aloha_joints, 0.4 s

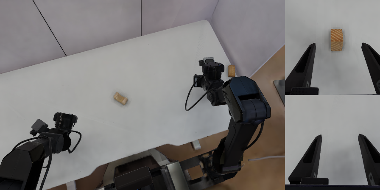R joints -11 112 -31 -34 -5 3, 373 -417 82, 65 -23 -72, -29 -96 4, 55. L joints -27 111 -47 11 29 -63, 313 260 73, 39 32 -86, 63 -78 0, 70. Camera 28 -16 1011, 34 -11 -93, -32 -95 0
[-0.472, 1.945, -0.826, 0.198, 0.505, -1.100, 0.72, -0.189, 1.951, -0.540, -0.593, -0.088, 0.059, 0.57]

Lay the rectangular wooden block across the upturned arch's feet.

[-0.472, 1.945, -0.826, 0.198, 0.505, -1.100, 0.71, -0.542, 2.050, -0.591, -0.750, 0.067, -0.049, 0.58]
